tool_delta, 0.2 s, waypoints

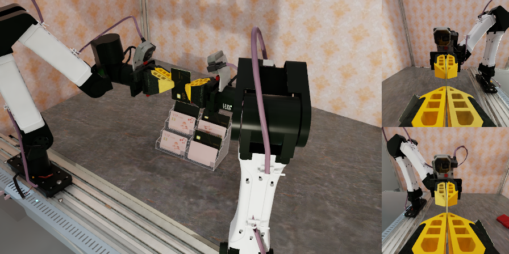R 0 370 704, -87 -2 48, 48 2 87, 0. L -49 372 730, 88 -5 -48, -48 -2 -88, 0. Camera 617, 0 57 82, 100 0 0

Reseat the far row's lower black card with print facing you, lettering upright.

R501499495501501500540 L502501499500500500499
